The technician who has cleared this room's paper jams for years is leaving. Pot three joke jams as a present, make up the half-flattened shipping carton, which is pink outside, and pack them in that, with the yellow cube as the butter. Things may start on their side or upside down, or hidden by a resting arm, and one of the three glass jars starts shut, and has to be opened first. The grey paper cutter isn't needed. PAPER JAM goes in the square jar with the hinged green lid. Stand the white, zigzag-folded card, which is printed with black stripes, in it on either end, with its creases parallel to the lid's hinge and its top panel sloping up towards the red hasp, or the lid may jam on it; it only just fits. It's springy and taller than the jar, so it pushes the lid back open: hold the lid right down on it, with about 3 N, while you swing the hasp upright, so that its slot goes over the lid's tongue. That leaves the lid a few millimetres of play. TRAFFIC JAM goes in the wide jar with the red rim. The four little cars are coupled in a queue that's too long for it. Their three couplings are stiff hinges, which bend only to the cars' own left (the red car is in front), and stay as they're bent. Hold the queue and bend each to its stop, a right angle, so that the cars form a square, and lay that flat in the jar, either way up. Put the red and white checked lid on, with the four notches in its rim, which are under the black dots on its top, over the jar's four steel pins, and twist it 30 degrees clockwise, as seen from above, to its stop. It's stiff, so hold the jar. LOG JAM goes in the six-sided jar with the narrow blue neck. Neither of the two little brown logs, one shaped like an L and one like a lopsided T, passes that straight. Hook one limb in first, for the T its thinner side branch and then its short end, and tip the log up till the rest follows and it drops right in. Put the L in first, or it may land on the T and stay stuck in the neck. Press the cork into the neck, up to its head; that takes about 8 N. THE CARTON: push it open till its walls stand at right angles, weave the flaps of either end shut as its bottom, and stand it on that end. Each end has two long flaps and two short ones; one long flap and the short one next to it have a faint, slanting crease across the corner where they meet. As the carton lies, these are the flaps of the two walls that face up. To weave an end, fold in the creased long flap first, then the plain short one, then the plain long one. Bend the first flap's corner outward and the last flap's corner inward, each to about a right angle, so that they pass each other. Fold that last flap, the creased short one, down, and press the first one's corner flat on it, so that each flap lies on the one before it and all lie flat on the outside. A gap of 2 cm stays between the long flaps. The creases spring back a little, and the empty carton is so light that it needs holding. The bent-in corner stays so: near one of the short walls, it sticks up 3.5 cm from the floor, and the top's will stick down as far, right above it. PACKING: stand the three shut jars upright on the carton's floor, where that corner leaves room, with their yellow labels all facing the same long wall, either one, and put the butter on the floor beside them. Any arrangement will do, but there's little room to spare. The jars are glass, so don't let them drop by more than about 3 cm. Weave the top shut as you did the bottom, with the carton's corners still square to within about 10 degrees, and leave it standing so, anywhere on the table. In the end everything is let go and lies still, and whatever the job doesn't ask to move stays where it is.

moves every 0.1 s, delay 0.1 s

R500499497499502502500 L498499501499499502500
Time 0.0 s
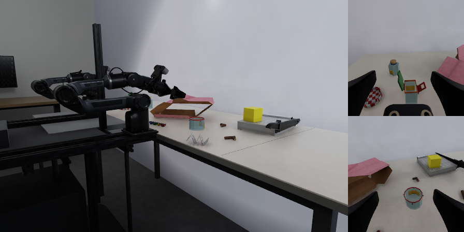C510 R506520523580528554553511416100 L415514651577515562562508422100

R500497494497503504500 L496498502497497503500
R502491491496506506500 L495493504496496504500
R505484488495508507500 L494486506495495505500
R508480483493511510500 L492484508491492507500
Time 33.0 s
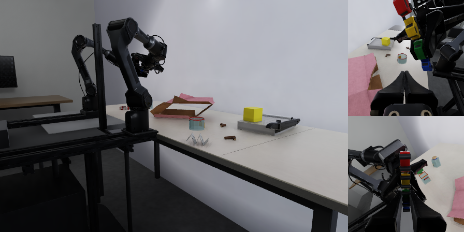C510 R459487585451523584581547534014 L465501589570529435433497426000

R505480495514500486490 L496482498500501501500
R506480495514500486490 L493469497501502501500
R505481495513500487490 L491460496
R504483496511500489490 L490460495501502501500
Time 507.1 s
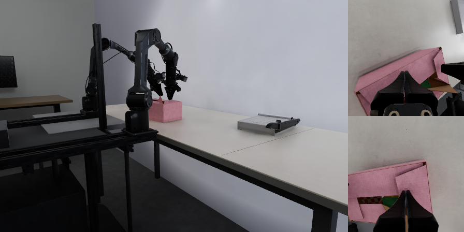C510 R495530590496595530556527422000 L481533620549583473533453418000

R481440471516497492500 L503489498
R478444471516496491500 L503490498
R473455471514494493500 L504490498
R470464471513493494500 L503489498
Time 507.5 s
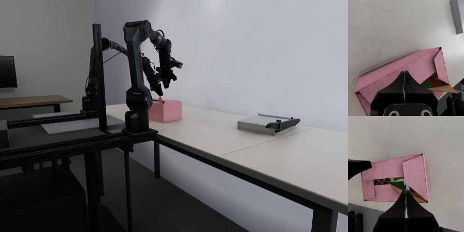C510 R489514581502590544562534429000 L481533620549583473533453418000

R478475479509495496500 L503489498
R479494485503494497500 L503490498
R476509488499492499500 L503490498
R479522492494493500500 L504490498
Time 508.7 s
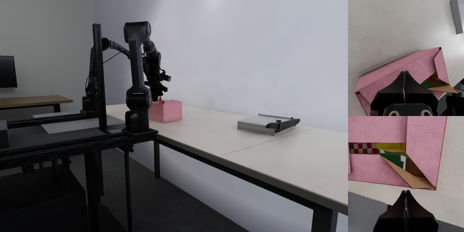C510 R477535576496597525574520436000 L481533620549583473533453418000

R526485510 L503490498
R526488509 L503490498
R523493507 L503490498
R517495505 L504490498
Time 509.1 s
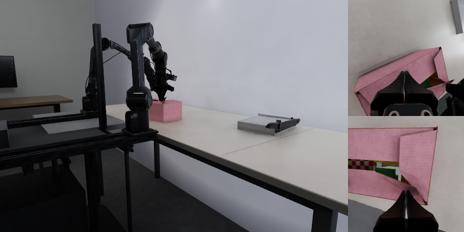C510 R486535580496597525574519436000 L481532620550582473533453418000

R512499503 L503491498
R508500504 L502494499
R506501504 L502495499
R506501503 L502496499
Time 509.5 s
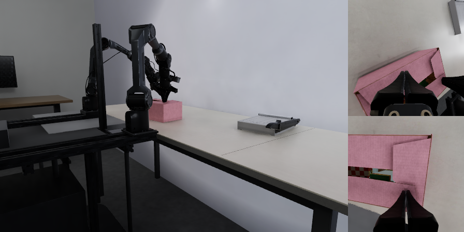C510 R488537581495597525575520436000 L482531620551582473532453418000

R505500502 L502496499
R503502500 L502496499
R502504499 L502496499
R501507498 L501496499
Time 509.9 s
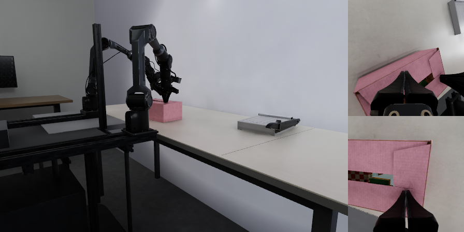C510 R490538582496596527575521437000 L482531620551582473532453418000

R501508497 L501497499
R500507496 L500498499
R500506495
R499506495
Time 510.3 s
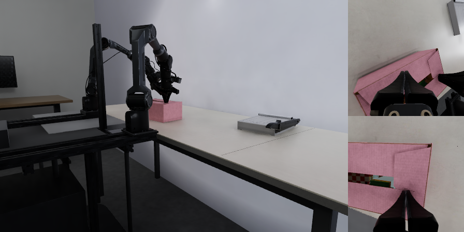C510 R490538583497596529575521437000 L482531620551582473532453418000

R499506495
R499506495
R499506495
R499506495498501501500
R499506495
R499506495498501502500
R499506495498501502500
R499506495498501501500
R499506495497501501500
R499506495498501502500
R499506495498501502500
R499506495498501501500
R499506495498501501500
R499506495498501502500
R499506495498501502500
R499506495498501501500
R499497494500501500500 L498495501501500499515
R499488492503502499500 L496489502501499497515
R499478491506502498514 L494485504501499496528
R499468490509502497511 L493485505502498496520
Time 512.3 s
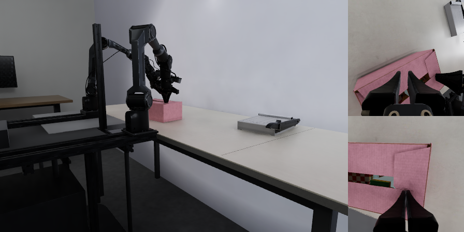C510 R490537581498595530575522438005 L482526619554580473530452418023

R501461492511502497530 L492485506502498496527
R502459495512502496524 L492485507502498496519
R502460495511502496536 L492485509502497496527
R501461495511502497525 L492485510502497496520
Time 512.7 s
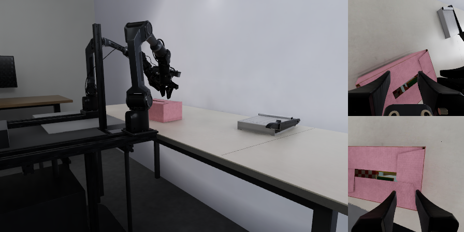C510 R490528580502592539575525439047 L480520619559577475528451417058

R501461494511502497536 L492485510502497496527
R501462493511502496525 L492485510502497496519
R500465493510501497527 L493487509502497496522
R499469493509501498517 L493489509501497497515
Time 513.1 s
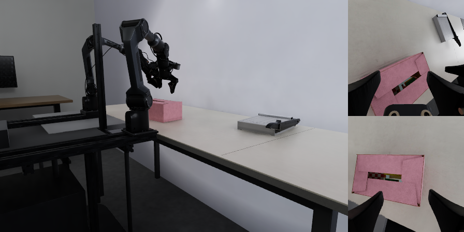C510 R491518579506587549576528441091 L478514621564574477527451417092

R500477495506501498508 L495495508501498499507
R499484496504501499500 L497500507
R499488496 L498503505
R498488496 L498503505
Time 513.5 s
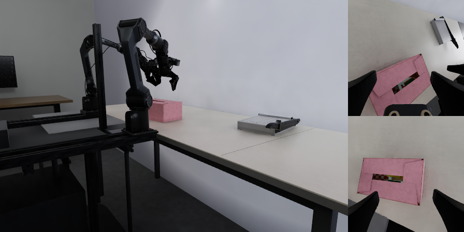C510 R491516579507586551576529441099 L477512621565573478526451417098

R498488497 L498503505
R498488497 L498503505
R498488496 L499503505
R498488496 L499503505
R498489497 L499503504
R498489497 L499503504
R498489497 L499503504
R498489497 L499503503
R498489496 L499502502
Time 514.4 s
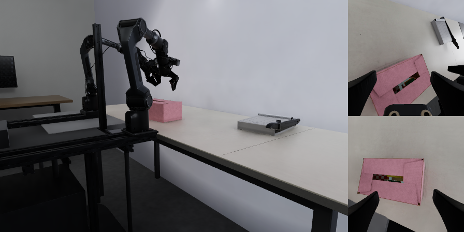C510 R491515579507585552575529441099 L477512622565573478527451417098

R499491497
R499494498
R499496498
R499496498
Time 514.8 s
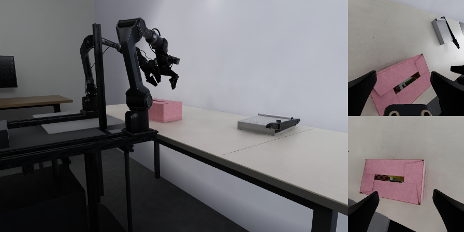C510 R491514579507585553576530442099 L477512623565573479527451417098

R500496498
R499496498
R499496498
R500496498
R499496498
R499496498
R499496498
R500496498
R499496498
R500497499
R500497499
R500497499
R500497499
R500497499
R500497500
R500498500
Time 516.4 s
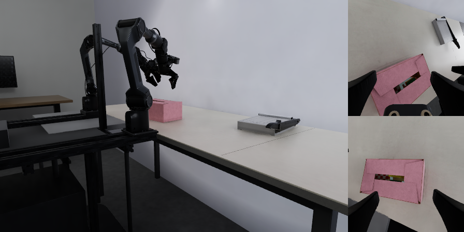C510 R491513578507585553576530442099 L477512623565573479527451417098

R501498500
R501498500
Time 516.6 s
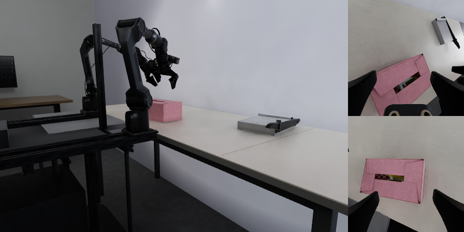C510 R491513578507585553576530442099 L477512623565573479527451417098

done
